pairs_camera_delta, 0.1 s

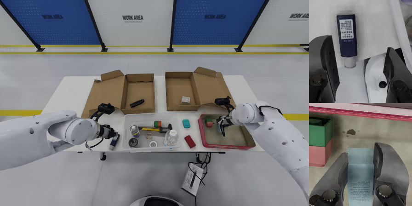R 378 114 696, -4 31 95, 100 -5 6, 22. L -210 146 595, 20 27 94, 95 19 -26, 45. Camera 682, -1 -58 -82

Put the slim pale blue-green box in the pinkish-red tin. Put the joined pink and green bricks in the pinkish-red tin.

R: position x=+5 y=+4 z=+8 rotation rx=-0.4 ry=+0.9 rz=-1.3 grip=-4 | L: position x=-9 y=+10 z=+8 rotation rx=-1.0 ry=-2.6 rz=+0.7 grip=+1
